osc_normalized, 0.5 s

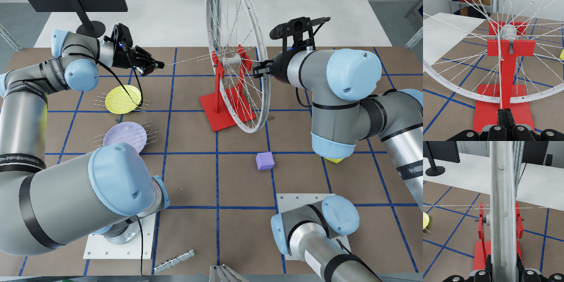R 358 -116 491, 72 26 -64, 35 -94 0, 24. L 492 211 360, 30 -78 -55, -93 -36 0, 4. Camera -114 24 942, 46 0 -89, 0 -100 0

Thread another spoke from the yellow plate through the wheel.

[0.000, 0.000, 0.000, 0.000, 0.000, 0.000, 1.00, 0.064, -0.175, -0.002, 0.000, 0.000, 0.000, 1.00]
